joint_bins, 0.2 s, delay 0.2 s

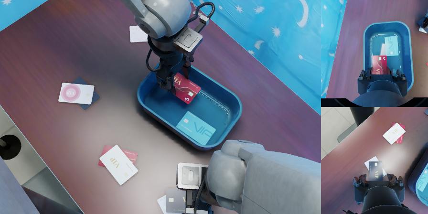R joints 45 57 -131 110 21 -4 -25, 295 -187 36, -13 12 -98, 68 74 0, 76. L joints 143 78 -67 -88 -87 31 4, 456 29 64, 12 -16 -98, -97 -21 -8, 53. Camera 174 -230 846, 24 29 -93, 76 -65 0

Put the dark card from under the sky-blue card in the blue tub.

125 129 128 125 127 128 130 215 133 130 129 133 129 126 128 120
